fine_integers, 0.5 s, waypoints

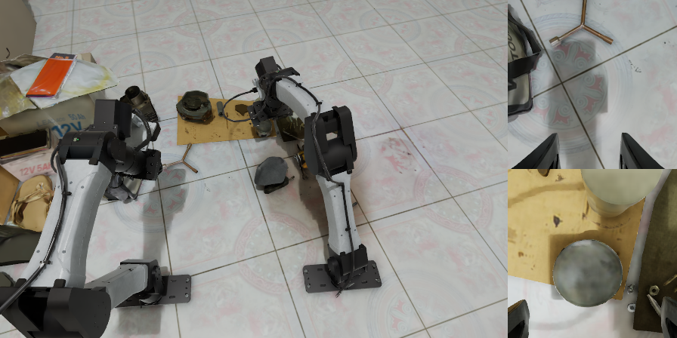R 506 -97 84, 32 9 -94, 29 -96 0, 87. L 246 218 225, 42 -10 -90, -23 -97 0, 40. Camera -165 -9 835, 53 -3 -84, -7 -100 -1
50613,-9659,8380,-30177,-4469,-5265,8680,24563,21826,22544,29925,-3459,6871,3992

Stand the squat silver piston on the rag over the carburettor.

52253,-8923,2923,-30210,-4456,-5159,8796,24570,21825,22548,29924,-3448,6875,4010
